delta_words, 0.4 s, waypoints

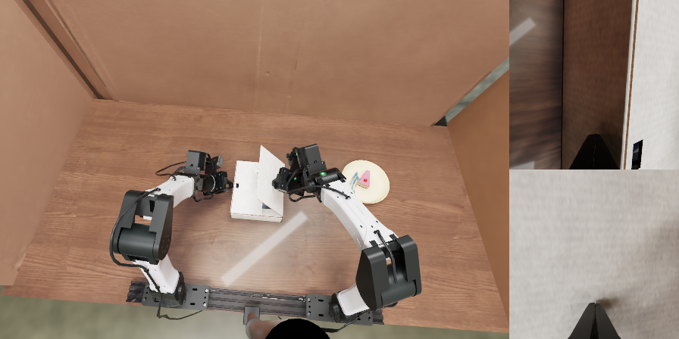R 82 777 332, -55 79 28, 81 58 -5, 0. L -70 874 364, 64 72 25, 75 -66 -3, 0. Camera 932, 2 90 44, 100 -2 0

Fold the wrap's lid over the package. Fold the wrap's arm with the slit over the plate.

R left 61 down 18 away 21 cw 1 tipright 10 L right 13 up 2 near 6 cw 1 tipright 1 open 1
